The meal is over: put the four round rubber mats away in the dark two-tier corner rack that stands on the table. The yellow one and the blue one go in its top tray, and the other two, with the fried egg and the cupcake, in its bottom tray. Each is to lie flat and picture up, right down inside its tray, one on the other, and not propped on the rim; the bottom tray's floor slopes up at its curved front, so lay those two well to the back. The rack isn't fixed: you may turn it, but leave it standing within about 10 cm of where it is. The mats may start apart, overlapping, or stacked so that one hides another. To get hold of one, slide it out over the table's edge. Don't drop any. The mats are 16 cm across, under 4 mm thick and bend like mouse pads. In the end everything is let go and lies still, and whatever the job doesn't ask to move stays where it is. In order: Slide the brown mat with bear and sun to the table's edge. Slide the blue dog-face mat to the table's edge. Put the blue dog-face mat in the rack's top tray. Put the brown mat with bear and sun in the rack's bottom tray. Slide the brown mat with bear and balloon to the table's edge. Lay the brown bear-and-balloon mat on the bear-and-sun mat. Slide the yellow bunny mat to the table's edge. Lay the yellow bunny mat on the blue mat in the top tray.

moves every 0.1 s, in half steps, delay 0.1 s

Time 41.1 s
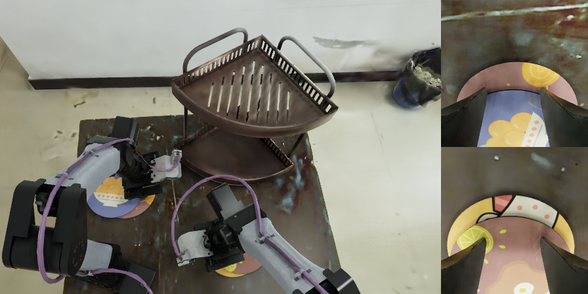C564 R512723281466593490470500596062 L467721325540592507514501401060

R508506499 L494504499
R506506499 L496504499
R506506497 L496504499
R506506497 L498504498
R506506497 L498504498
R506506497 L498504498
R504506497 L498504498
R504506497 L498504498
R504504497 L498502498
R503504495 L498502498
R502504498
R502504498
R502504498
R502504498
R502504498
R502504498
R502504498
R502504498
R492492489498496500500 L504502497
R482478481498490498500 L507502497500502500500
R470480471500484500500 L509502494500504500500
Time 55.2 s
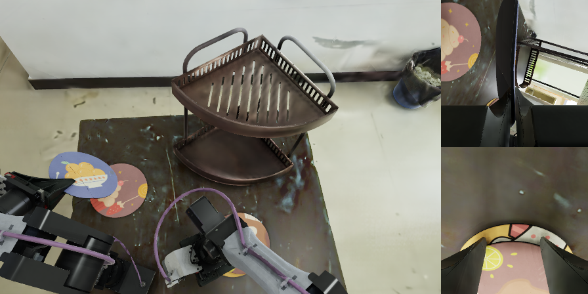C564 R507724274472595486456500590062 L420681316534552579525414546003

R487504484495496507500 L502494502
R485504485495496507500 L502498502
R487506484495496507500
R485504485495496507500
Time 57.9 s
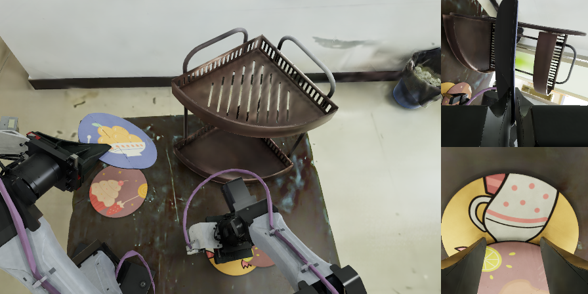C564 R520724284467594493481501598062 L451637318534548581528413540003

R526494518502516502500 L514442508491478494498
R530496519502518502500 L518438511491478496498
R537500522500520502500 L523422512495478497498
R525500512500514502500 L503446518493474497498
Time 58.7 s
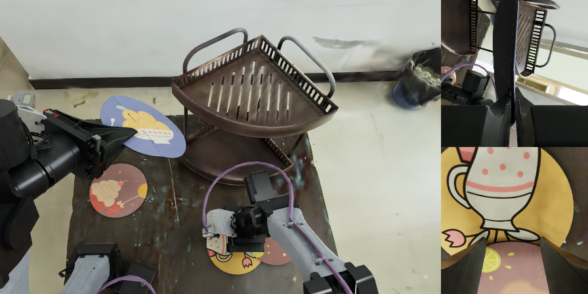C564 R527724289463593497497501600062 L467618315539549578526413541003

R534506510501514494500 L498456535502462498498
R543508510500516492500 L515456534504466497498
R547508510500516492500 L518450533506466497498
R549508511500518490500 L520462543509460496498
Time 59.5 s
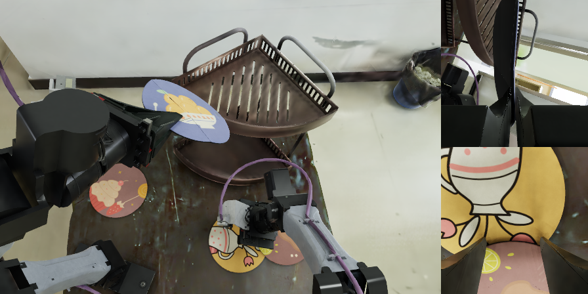C564 R535724292459591503510502599062 L486607318538542582520409538003

R556508506500518488500 L548518538517470495498
R554508504500518488500 L548524538520472496498
R546504506500516490500 L550524537519474494498
R545504504500514490500 L553530535518476499498
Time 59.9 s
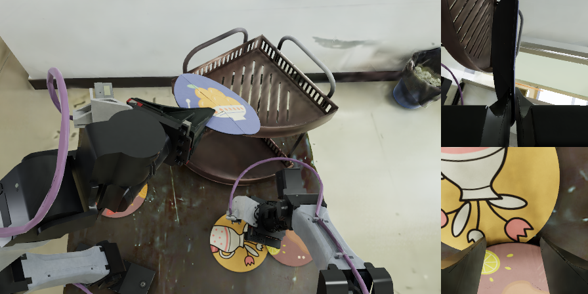C564 R540724293461592505519503598062 L498610320537534586514406531003

R537504503500510490500 L530522529513478502498
R545504504502514489500 L525530536513478502498
R556504504502518489500 L531534543514478499498
R558504503500516490500 L527538538511480504498
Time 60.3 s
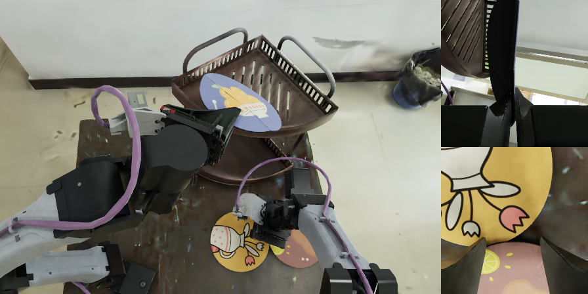C564 R545724293461592508527503596062 L508615324534525591506403524003

R565504500500518490500 L519552547506482511498
R567502500500522492500 L511556559506482509498
R559502499502518491500 L502550555504482509498
R554500496501518494500 L503560557502484512498
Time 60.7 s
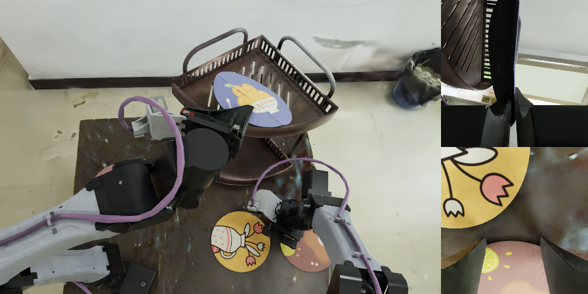C564 R554725294465593512539502592062 L513623330530523593507403522003

R554500494501520496500 L507560560501484508498
R548500495501518496500 L504554554500486510498
R540500495501514496500 L506554552490488514498
R537500493501514496500 L504546552484488513498
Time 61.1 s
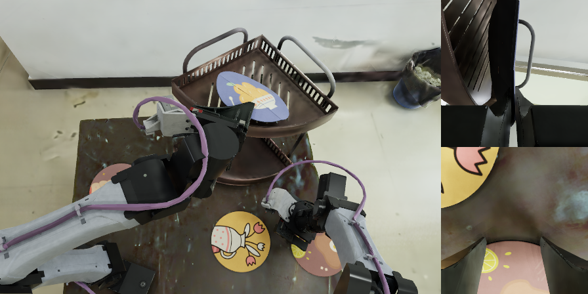C564 R561725293467593516548502588062 L515631337526525593509403524003

R526474497494520503500 L502536553472488511498
R509446502490524510500 L503510548466490504498
R512442508491532518500 L503496546464490501498
R524450520496538521500 L507500548462490501498
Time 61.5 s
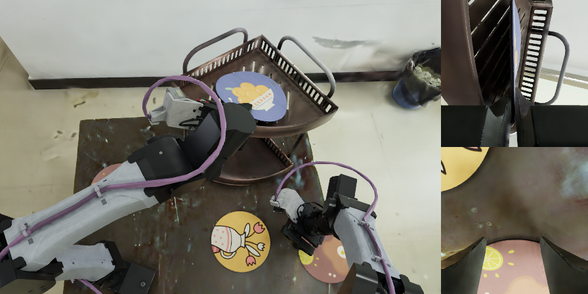C564 R565722290467594511556509583062 L514639342520544587520411541003

R529466513495542527500 L511502549459488500498
R527472511494542532500 L511502549461488499498
R527472511496542533500 L511492539477490494498
R529472515498542533500 L509492529492492491498
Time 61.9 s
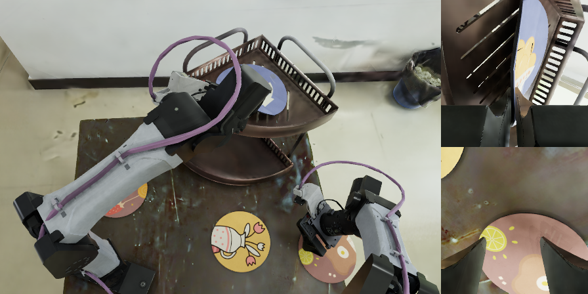C564 R571720286460591509571525566062 L515642346514566574524425562003

R531472514498542531500 L501486518501492494516
R532472516498542531500 L495482515504490497516
R534472516498542531500 L490468502504492499517
R536474516497542529500 L486458490505494503505
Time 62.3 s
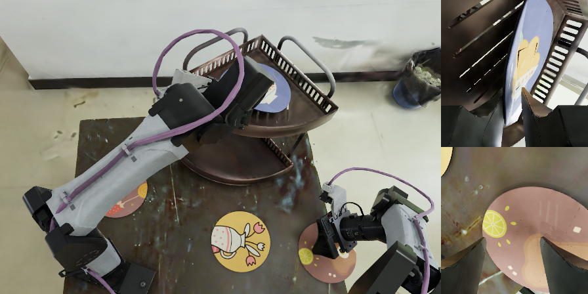C564 R577718283449585510579542546062 L516642346516569571522428565019

R537474515497542529500 L484444481507498505507
R539474515497542527500 L489436472511500504505
R536476516499540525500 L488430468512504508506
R532476518500536520500 L482424467513506514500
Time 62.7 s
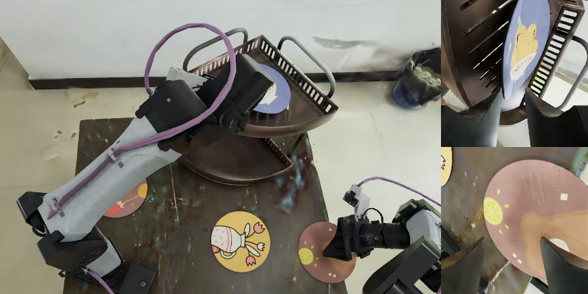C564 R583717281439578515579557524062 L514635339517570569526429565027

R530476519499532518500 L480422471515508515500
R536476518498536521500 L488448492515504513500
R541478513496542523500 L494474509514500510500
R547478510494544523500 L495494519510496510500
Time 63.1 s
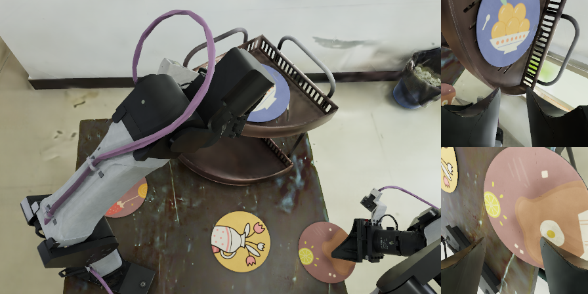C564 R588716279433572520574567506062 L513624333520569570533428561029

R549478509492546524500 L495498519510494508500
R549478513492546524500 L495498519510492508500
R549478511490546524500 L493496518509492506500
R547490512492544522500 L495496515507494507500
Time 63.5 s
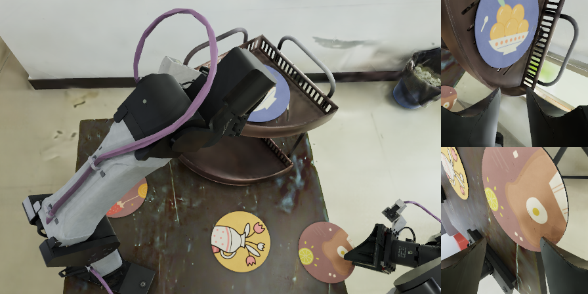C564 R595715276428563529561577480062 L513624334518568571535428560029

R545502512494540520500 L494494511505496503500
R532516516498530513500 L495496505
R521522523501520508500 L494498501
R515522526506512501500
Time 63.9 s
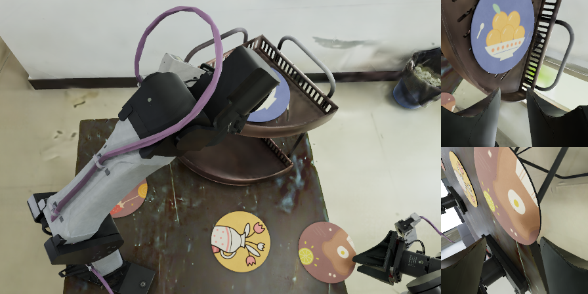C564 R599719274427559535549580467062 L512624335516567573535427559029

R513518526508510499500
R513514524508508499500
R510510522508508499500
R510510522508508499500
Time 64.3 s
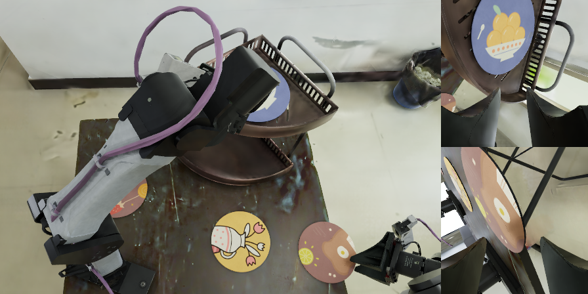C564 R600723275427559535549580466062 L512624335516567573535427559029

R510508522508508499500
R508508521508508500500
R508508521506508501500
R508502521508508499500
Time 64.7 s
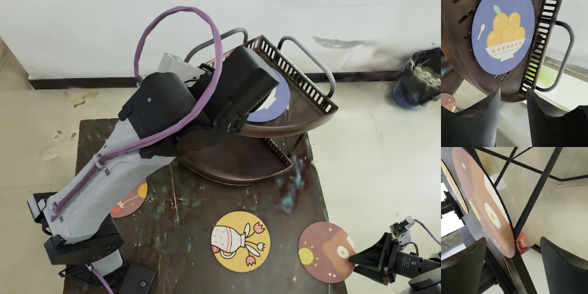C564 R600726275427559535549580466062 L512624335516567573535427559029

R508496521508508499500
R508492521508508499500
R506490521508508499500
R506490519508508499500
R506490519508508499500
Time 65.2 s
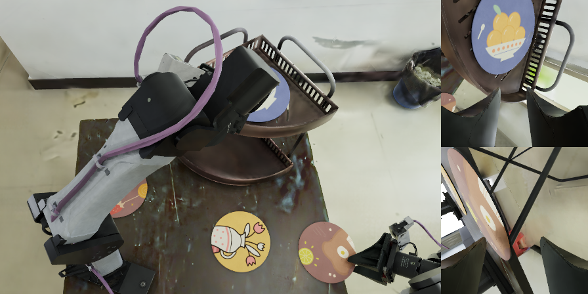C564 R600727275428559536549580466062 L512624335516567573535427559029

R505490517506506501500
R504490511504504499500
R503492507
R505494505
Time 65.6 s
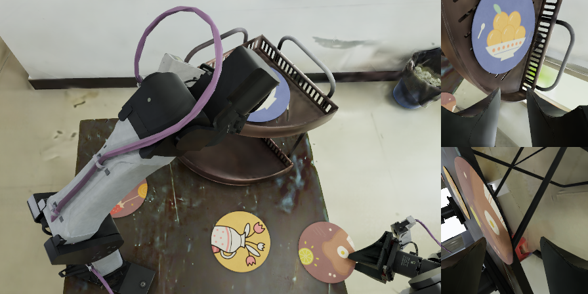C564 R600727277429558540547582467062 L512624335516567573535427559029

R505496503
R504496501
R504496501
R504496501
R504496501
R504496501
R504496501
R504496501
R504498501
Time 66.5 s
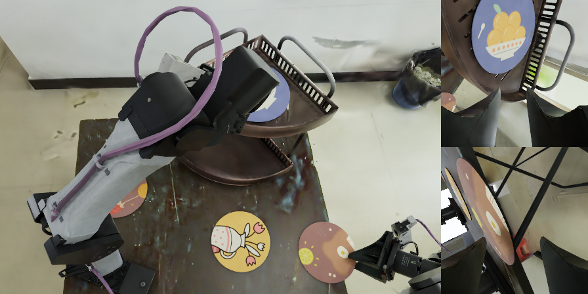C564 R600726277429558540547582466062 L512624335516567573535427559029

hold
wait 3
R486500501 L486512478503514507500
R470500502 L469524455507528515500
R465498498 L470526459505526517500
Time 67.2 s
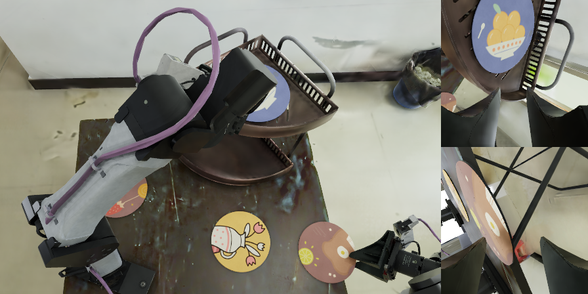C564 R601726278431560541550580467062 L511624334518566573537426557029

R465498500498500509492 L470532451506532521505
R474502501498500509492 L478550447505538528505
R475502499500500508495 L488554458501532526500
R476502501500500508495 L483548454503534526500
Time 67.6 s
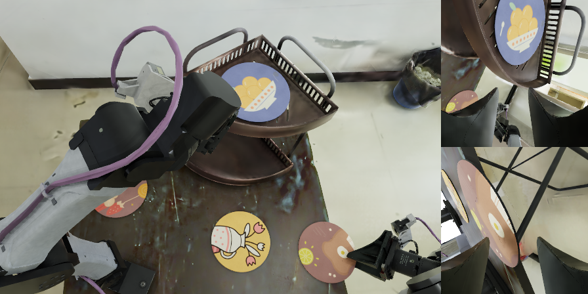C564 R600726278431560540551580467054 L504625326524564573549427547034

R476502501500500508495 L480550447505540528500
R478500500499500506500 L486548456503532526500
R478496500499500506484 L483544452505536526505
R480492500499502506484 L480552447507540527505
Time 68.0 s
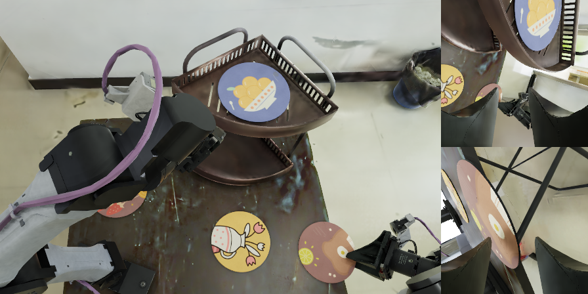C564 R599726278431560540551580467046 L499628319530563571562430536035

R480494500500500508491 L488550458504532524500
R479490498500500508483 L483546454504536524500
R479486498500500508483 L478552449505540528500
R479486498500500508491 L488548459502532524500
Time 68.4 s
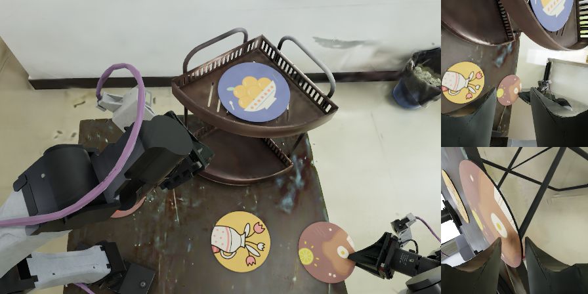C564 R599725278432561541551579467022 L495631312536563568573435522038

R479480498498500509483 L484550460505536526505
R477476498498500511483 L478562459506540529505
R480474500500500510494 L474574458506548533505
R485484497499498506500 L475572462508550531500
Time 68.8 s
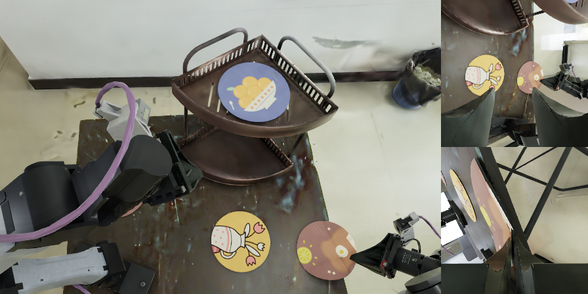C564 R599721278431560541550580467003 L490636306542564564581442505043

R480458500505506513500 L481572475508550529500
R476432502509512517500 L485572487506548529500
R477428506514514518499 L492568491503542528500
R465432517513520514499 L497566494502542524500
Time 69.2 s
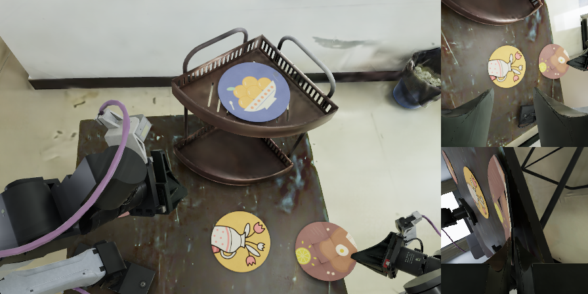C564 R596713279429556543545583466003 L486643303548566558586451485045

R452440525512526510499 L498564498502542520500
R441436532508530511499 L496568503502544522500
R454452527505524513499 L502554498501536516500
R449452530503524516498 L502554502501536514505
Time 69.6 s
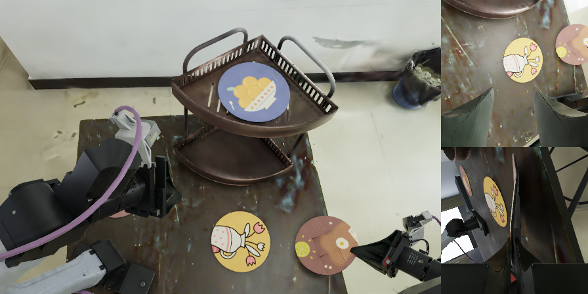C564 R591702282437554556543584467003 L485651304550569552586461469045

R441454533501526516498 L501556508501536514505
R430442538501530516498 L498566513499540516500
R445452531499526518498 L503554506499534514500
R442450529499528525498 L503556507498536513500
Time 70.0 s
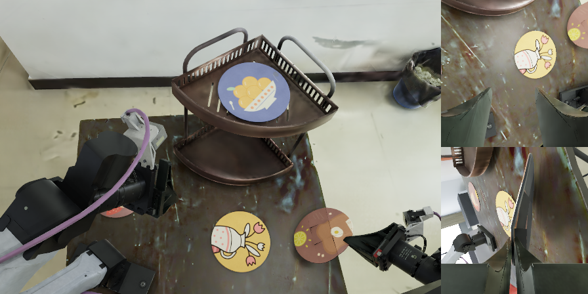C564 R585694288446554564542584466003 L484656306552571547584467457049

R438454530497530525498 L502560512498536513500
R427442534497530525498 L497570515499538516500
R439454524495524529498 L502558510496534513500
R457478510492518534498 L499566514499540514500
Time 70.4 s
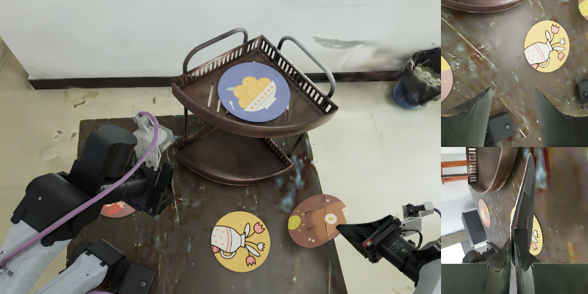C564 R579686293455553572541584464003 L483662307553573542580473447049

R474506501490510532498 L494578520501546516500
R479512498492504524498 L488594525500554520500
R483510497495502517498 L488596525502558520500
R483512497497500515498 L488596525504560520506
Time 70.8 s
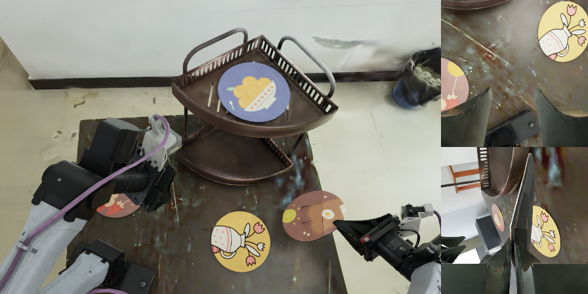C564 R577684294455551574532586460003 L482672311553578533571481432049

R487510498498498511498 L486594523505562517506
R492508500500498508498 L484594523503562518500
R496508501 L482594524505560517500
R498506498 L482594524505560517500
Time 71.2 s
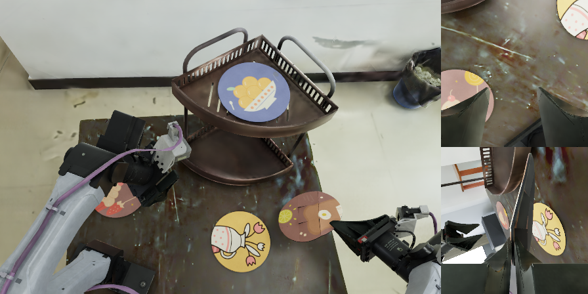C564 R575685294453549573527587459003 L480687316550584519549491413055

L481596520503560518500
L479596520503558518500
L477598519504558520500
L473598517504554520505
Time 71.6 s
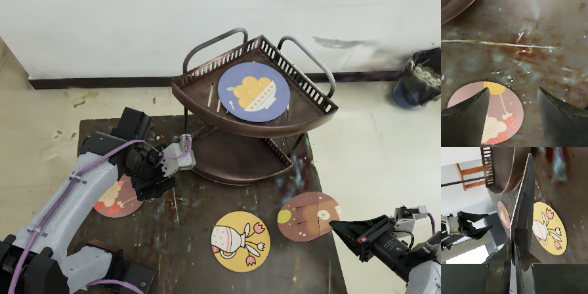C564 R575685294452549573526587459003 L479698320547588510527497404055

L474594513502550520505
L478574504499538514500
L485566495498526509500
L490562490497516505500
